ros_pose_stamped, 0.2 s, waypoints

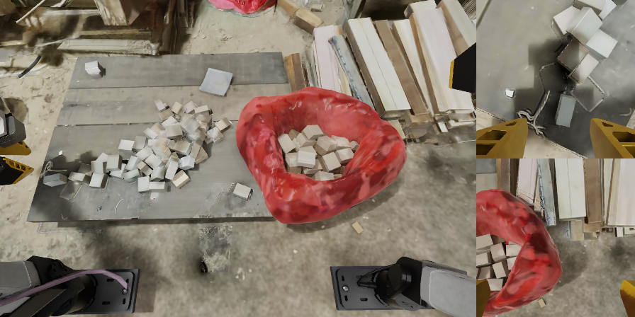R 276 -352 307, 49 1 -87, 1 -100 -1, 94. L 247 433 103, 17 -41 -90, -88 -47 5, 45. Camera 52 0 548, 40 -1 -91, -1 -100 1
right_pose: {position: {x: 0.2763, y: -0.3517, z: 0.3074}, orientation: {x: -0.968, y: -0.002, z: -0.252, w: 0.007}}
right_gripper: {position: 0.0940}
left_pose: {position: {x: 0.2475, y: 0.4327, z: 0.1027}, orientation: {x: 0.839, y: -0.495, z: 0.181, w: 0.139}}
left_gripper: {position: 0.0445}

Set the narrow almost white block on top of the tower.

right_pose: {position: {x: 0.2764, y: -0.3517, z: 0.3077}, orientation: {x: -0.968, y: -0.002, z: -0.252, w: 0.007}}
left_pose: {position: {x: 0.2352, y: 0.4335, z: 0.1016}, orientation: {x: 0.817, y: -0.533, z: 0.180, w: 0.127}}
left_gripper: {position: 0.0436}
